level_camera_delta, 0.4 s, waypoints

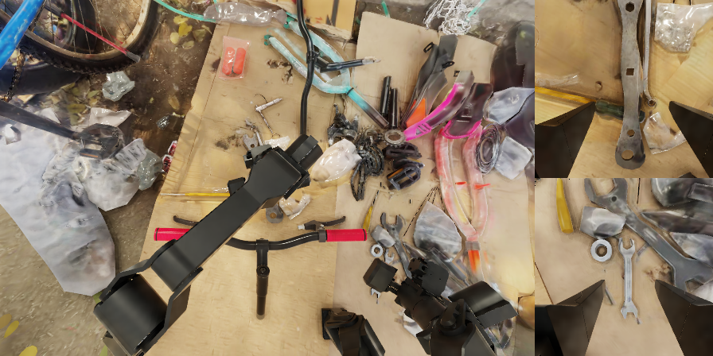R 340 591 -105, 15 95 27, 86 1 -51, 58. L 23 580 129, -6 98 20, 96 0 29, 86. Camera 637, 4 97 24, 100 -4 0

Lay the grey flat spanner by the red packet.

R500500500500500500499 L502530500500499500455
